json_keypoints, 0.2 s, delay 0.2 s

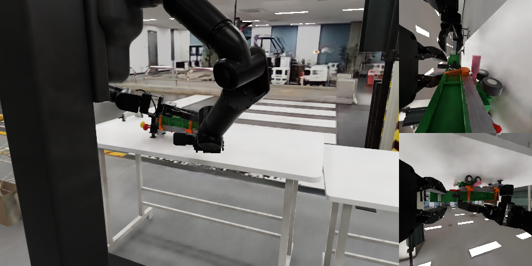R 358 -216 115, 93 35 1, 0 -3 100, 41. L 411 -142 138, 26 -93 -25, 96 26 0, 35. Camera -728 -628 412, 89 37 -27, 39 -92 0
{"right": {"points": [246.2, -258.7, 113.8, 358.4, -215.2, 84.9, 358.3, -217.0, 145.5]}, "left": {"points": [380.4, -30.0, 168.2, 437.4, -134.8, 138.0, 384.7, -149.2, 137.9]}}

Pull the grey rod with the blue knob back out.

{"right": {"points": [237.5, -262.9, 117.0, 349.8, -219.9, 87.1, 349.8, -221.4, 149.3]}, "left": {"points": [376.8, -20.7, 176.4, 434.4, -125.6, 146.7, 380.0, -140.3, 146.6]}}
